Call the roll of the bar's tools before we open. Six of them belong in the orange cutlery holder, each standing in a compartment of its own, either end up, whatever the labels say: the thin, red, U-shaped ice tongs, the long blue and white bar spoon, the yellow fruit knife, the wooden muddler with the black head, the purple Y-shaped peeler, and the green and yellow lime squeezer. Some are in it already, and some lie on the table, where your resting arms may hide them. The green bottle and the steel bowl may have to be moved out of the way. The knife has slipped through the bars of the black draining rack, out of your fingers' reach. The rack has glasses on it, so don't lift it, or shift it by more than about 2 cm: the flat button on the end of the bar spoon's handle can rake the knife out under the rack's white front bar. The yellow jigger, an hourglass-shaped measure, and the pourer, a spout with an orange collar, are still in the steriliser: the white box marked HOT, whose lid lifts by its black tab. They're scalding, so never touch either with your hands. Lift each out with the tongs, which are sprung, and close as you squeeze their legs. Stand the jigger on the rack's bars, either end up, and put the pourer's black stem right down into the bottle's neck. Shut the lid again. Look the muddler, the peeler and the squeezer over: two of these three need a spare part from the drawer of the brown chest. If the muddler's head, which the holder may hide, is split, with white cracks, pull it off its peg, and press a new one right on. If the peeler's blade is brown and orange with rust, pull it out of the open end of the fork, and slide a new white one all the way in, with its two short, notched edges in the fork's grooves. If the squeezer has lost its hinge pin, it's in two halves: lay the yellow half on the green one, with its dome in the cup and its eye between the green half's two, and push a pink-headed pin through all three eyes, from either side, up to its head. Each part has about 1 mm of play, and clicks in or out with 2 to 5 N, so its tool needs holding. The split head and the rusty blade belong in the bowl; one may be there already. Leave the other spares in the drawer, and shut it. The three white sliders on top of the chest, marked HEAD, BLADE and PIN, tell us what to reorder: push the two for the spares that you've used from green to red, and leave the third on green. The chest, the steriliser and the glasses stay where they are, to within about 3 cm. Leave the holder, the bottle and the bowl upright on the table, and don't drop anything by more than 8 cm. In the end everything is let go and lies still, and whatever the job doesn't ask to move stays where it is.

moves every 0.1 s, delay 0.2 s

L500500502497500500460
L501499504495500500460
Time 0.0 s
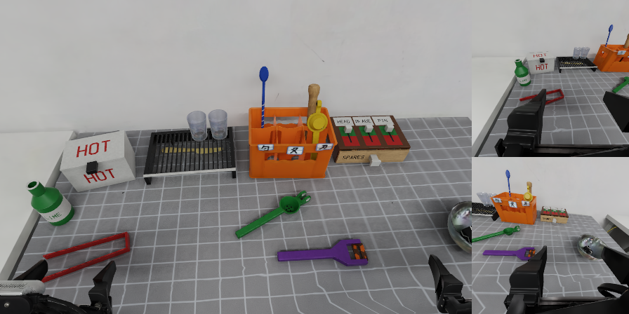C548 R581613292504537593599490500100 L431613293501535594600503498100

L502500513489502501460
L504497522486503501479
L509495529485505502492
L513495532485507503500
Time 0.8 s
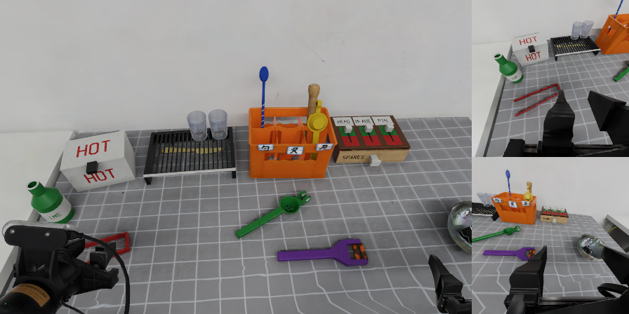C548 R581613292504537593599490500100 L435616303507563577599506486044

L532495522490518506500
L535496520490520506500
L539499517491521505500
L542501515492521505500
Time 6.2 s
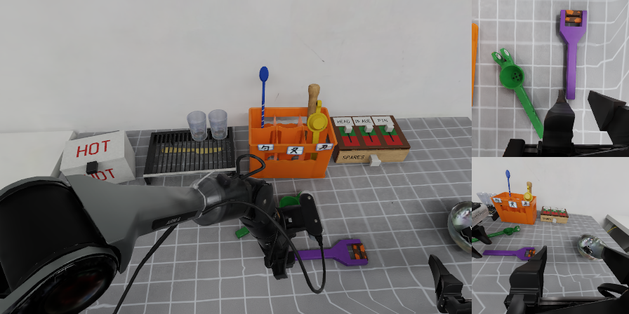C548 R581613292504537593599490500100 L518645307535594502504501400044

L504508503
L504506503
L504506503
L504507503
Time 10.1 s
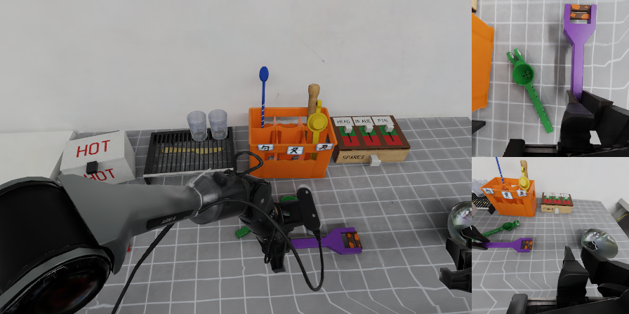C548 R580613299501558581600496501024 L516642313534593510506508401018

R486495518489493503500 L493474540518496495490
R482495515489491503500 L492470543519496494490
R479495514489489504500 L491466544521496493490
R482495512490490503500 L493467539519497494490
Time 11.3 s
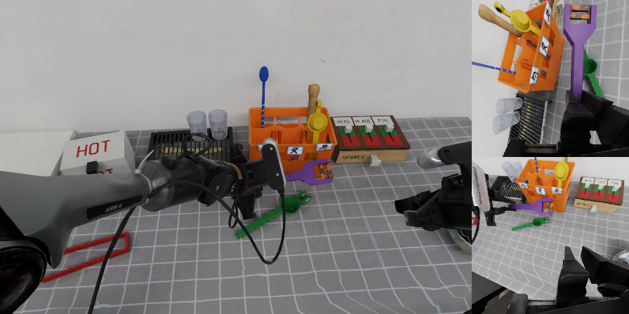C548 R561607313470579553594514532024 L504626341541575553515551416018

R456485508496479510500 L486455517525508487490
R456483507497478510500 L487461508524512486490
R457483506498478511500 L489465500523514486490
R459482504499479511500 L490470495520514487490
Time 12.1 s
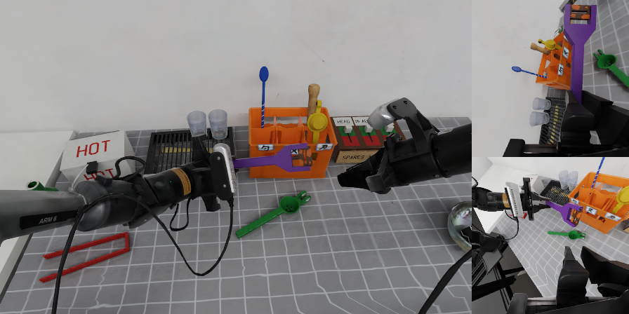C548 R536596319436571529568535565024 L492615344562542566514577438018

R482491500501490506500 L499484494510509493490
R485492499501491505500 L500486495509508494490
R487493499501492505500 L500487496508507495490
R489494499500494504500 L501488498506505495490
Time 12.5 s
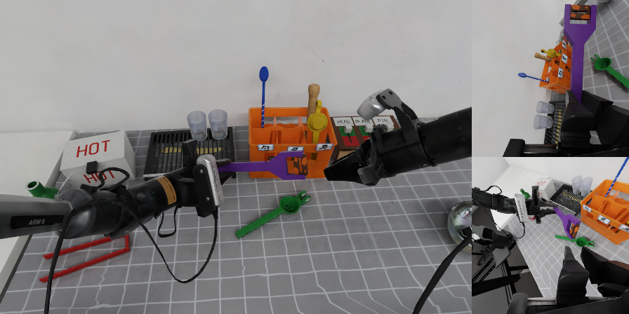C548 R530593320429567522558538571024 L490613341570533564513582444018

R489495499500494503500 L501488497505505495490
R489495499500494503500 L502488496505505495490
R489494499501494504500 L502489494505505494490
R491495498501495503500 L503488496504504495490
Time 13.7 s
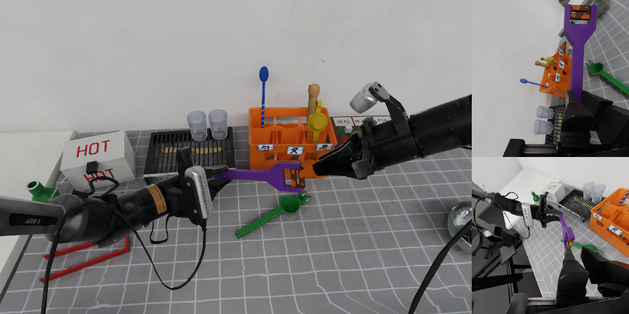C548 R526591320423562516549541577024 L490612337576526559513583446018

L501496502
L500498501
hold
hold
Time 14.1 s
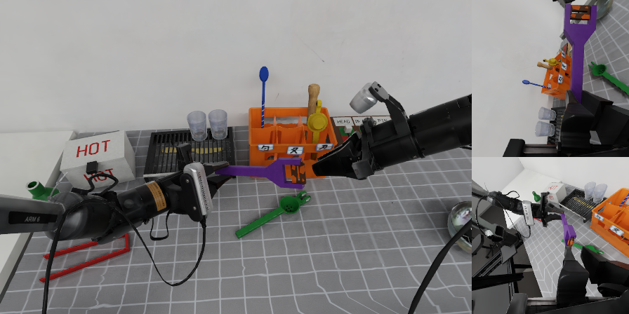C548 R525591320423561516548541577024 L490611337577524559514584447018

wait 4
R496505502
R493509503500501499500
R494508503
R494509504
R494510504
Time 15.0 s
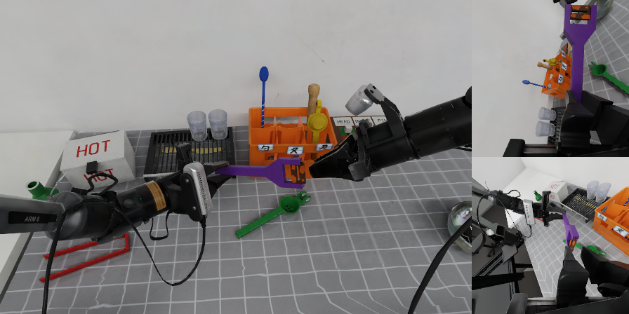C548 R524591319422561514547542578024 L490611337577524559514584447018

R494511504
R495510503
R497509503
R497509503
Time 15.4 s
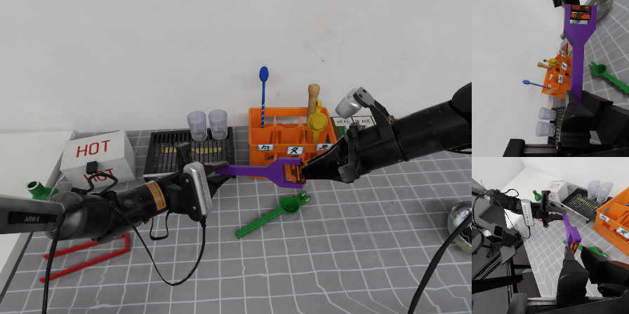C548 R521593320422561514547541578024 L490611337577524559514584447018

R496509503
R496508503
R498507502
R500505502
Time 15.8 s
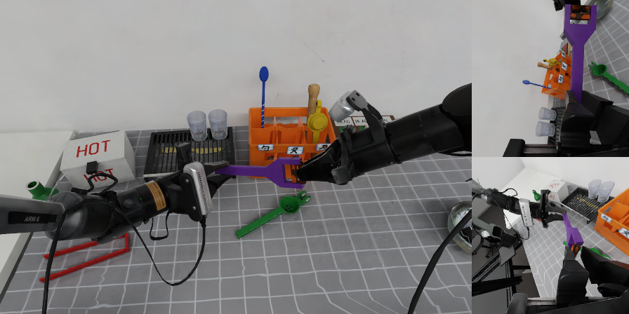C548 R519595321422561514547541578024 L490611337577524559514584447018

R501505502
R502505502
R502504501
R501503501
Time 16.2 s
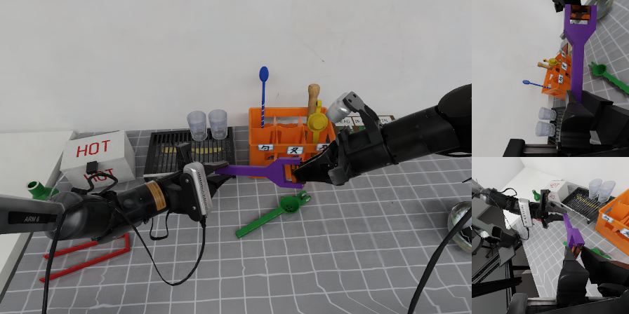C548 R519595321423561515547541578024 L490611337577524559514584447018

R501502501
hold
hold
R500500500500500500477
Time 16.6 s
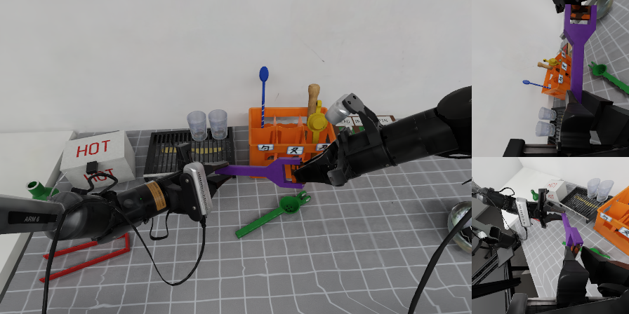C548 R519596321423562516549541577024 L490611337577524559514584447018

R500500500501500500477
R500500500501500500492
hold
hold
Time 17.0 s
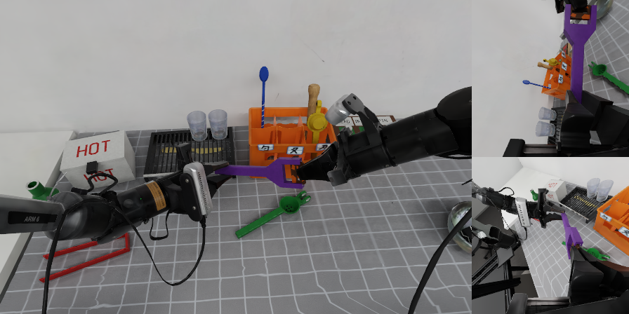C548 R519596321423562516549541577003 L490611337577524559514584447018

hold
R502499499
R504498499
R505498498
R506497497
R510495496
R513494495
R514494495
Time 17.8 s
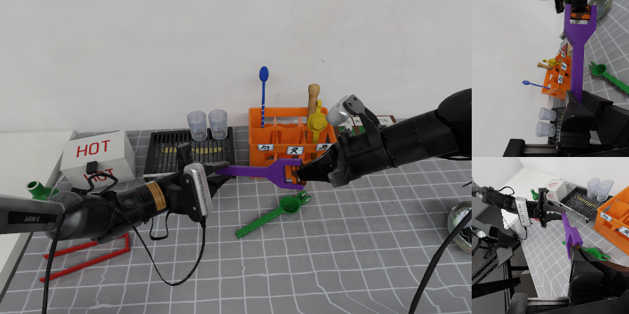C548 R520597321423562516549541577003 L490611337577524558513584448018

R514494496 L497501501
R514495497 L497502501
R513495496 L498502501
R512496495
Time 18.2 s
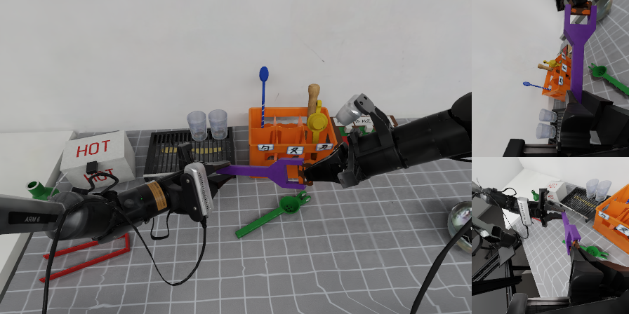C548 R522595320423561517549541577003 L490610337578524558514584448018

R509496494
R505497494
R502497495
R502498495
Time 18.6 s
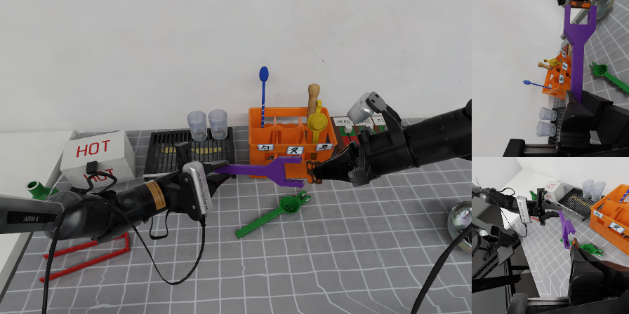C548 R525594320423562518550540577003 L490610338577524559514584448018

R502497495
R502497496
R501498497
R501499498
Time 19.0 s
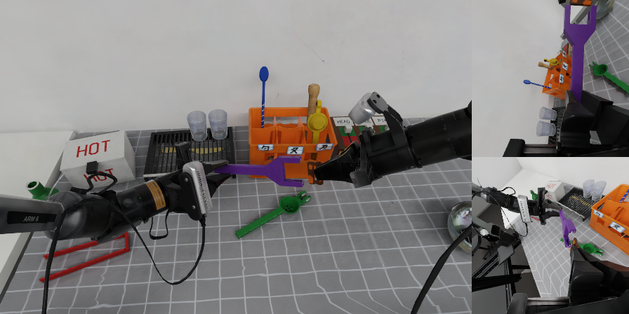C548 R526594319423562517550540577003 L490610338577524559514584448018

hold
hold
hold
hold
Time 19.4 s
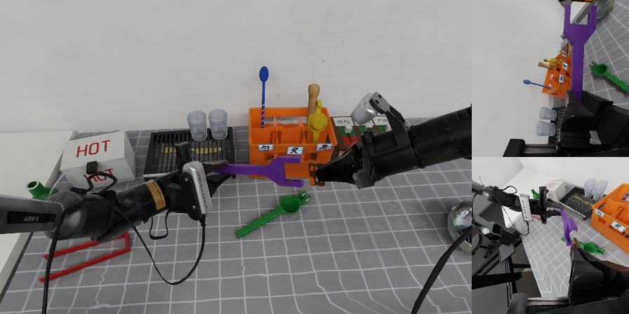C548 R526594318423562516549540577003 L490610338577524559514584448018

R504503502498502499499
R508506504497503497499
R518513508493508494499
R527519511490512492499
R534523512488515491499
R537525513487516490499
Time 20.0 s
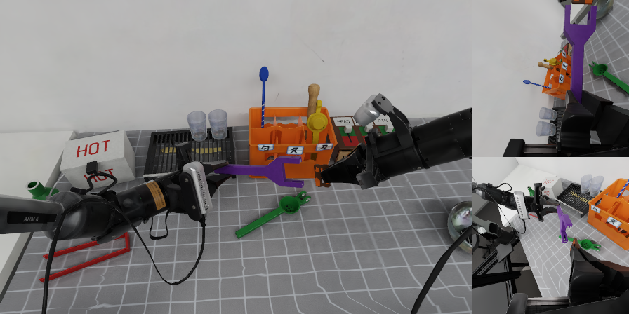C548 R530596319426566517553540574003 L490610338577524559514584448018

R526518511490512493499
R527518510491513493499
R532519511491514492499
R526516510493512493499
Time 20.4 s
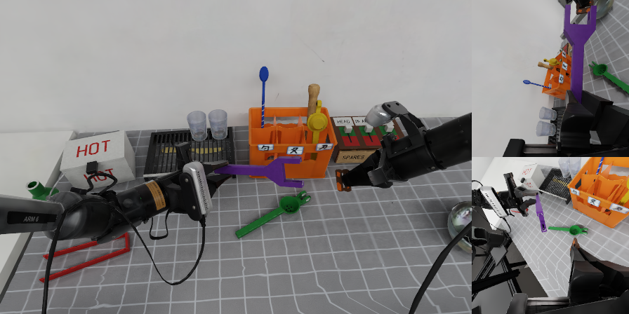C548 R540602321436574518567543561003 L490610338577524559514584448018

R529517509492513492499
R533518509491515491499
R527514509493513494499
R530515508493514493499
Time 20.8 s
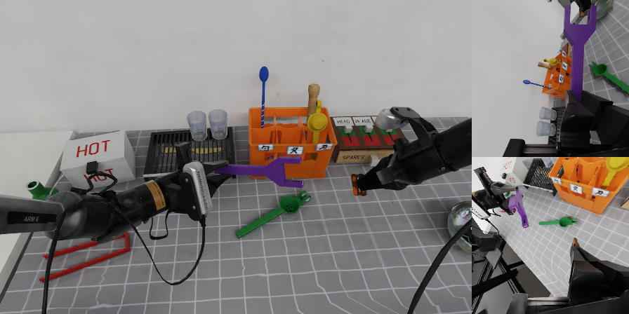C548 R549607322444581518577542548003 L490610338577524559514584448018

R535517508493515492499
R528514508495513493499
R532514508494514492499
R536515507494516491499
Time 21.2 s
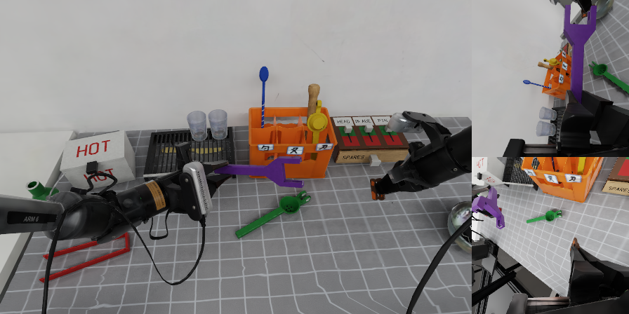C548 R558612323453587517586539533003 L490610338577524559514584448018

R530512507495513493499
R533513505495515493499
R537513505495516492499
R530511505496513493499
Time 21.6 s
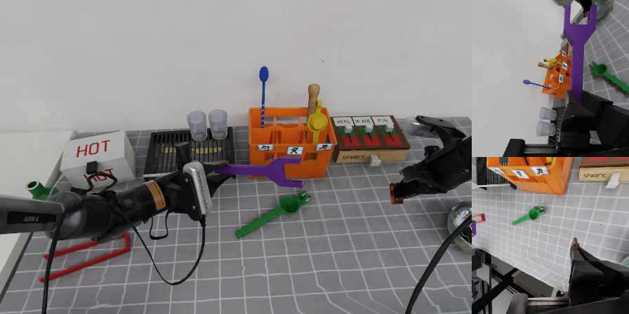C548 R568616323463592516592534519003 L490610338577524559514584448018

R533511504495514492499
R537512503495516491499
R532510503496514492499
R535510501496515492499
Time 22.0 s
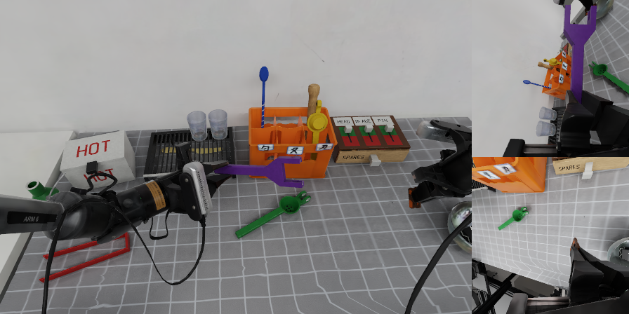C548 R578619323472595514596527504003 L490610338577524559514584448018

R539510500496515491499
R532508502498513492499
R535508501497514491499
R539508499497516490499
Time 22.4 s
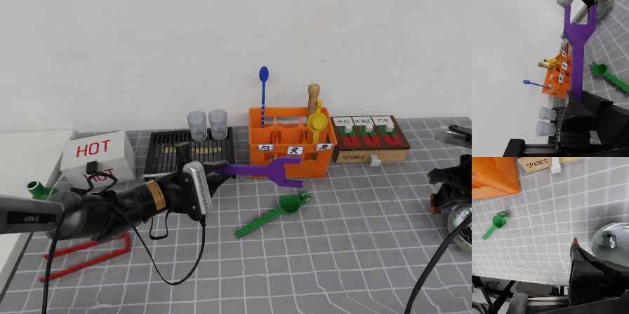C548 R589622321483598511597519488003 L490610338577524559514584448018

R532507500498514492499
R535507498498514491499
R539508497498515491499
R533507498498513492499
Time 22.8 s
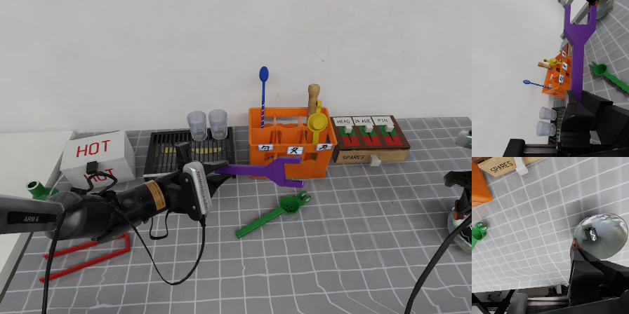C548 R599624319493599508596509473003 L490610338577524559514584448018

R531512499499513492499
R529516500499511492499
R524515501500509494499
R516519500500506496499
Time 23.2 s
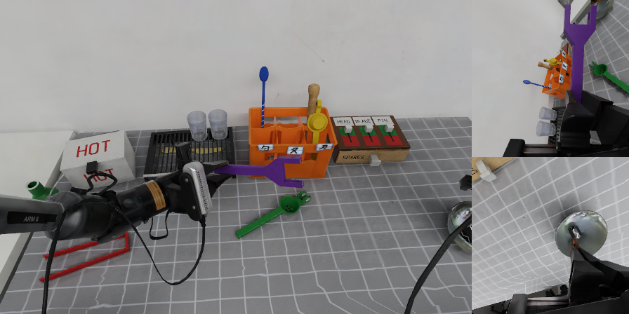C548 R609626317502600505592500461003 L490610338577524559514584448018

R510522501500504498499
R507522502500503498499
R506520502501503498499
R505515502
